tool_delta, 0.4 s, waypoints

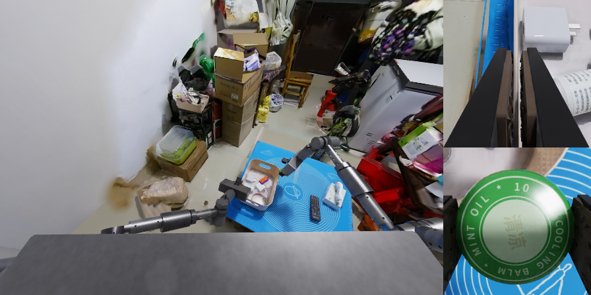R 362 758 483, -14 98 14, 71 0 70, 45. L 109 805 437, 38 64 67, 90 -7 -44, 2. Base. Camera 912, 0 75 66, 100 1 0

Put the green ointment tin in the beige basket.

R626407526508501463455 L500500500500500500498 B500500500
